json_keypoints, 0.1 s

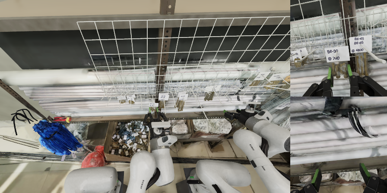R 348 -548 696, 84 -1 -54, 0 -100 3, 88. L 299 3 827, 99 7 12, 7 -100 0, 36. Camera -75 59 1370, 66 -2 -75, -4 -100 -1
{"right": {"points": [246.9, -546.5, 760.3, 347.6, -494.0, 694.1, 348.2, -601.5, 697.0]}, "left": {"points": [179.9, -4.8, 812.7, 300.5, -24.7, 827.3, 296.8, 30.9, 827.4]}}

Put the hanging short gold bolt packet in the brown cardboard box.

{"left": {"points": [161.6, -4.4, 814.3, 281.1, -6.1, 828.9, 279.8, 13.9, 828.9]}}
